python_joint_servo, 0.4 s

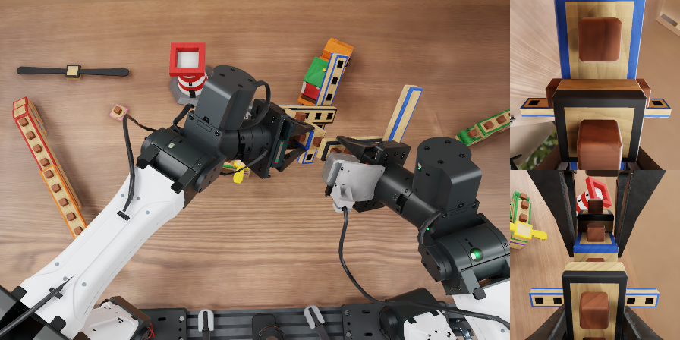R joints 16 47 48 -32 -19 -63, 258 -120 268, 69 54 -49, 69 -26 68, 31. L joints -36 84 71 -26 31 -103, 286 -64 261, 24 -81 -54, 69 -25 68, 31. Camera 27 25 885, 31 -2 -95, -3 -100 1
right.servo_j([0.286, 0.816, 0.839, -0.566, -0.338, -1.097])
right.gripper.move(0.031)
left.servo_j([-0.632, 1.462, 1.240, -0.458, 0.542, -1.800])
left.gripper.move(0.031)

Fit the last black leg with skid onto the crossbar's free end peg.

right.servo_j([0.292, 0.812, 0.843, -0.566, -0.336, -1.091])
right.gripper.move(0.000)
left.gripper.move(0.000)
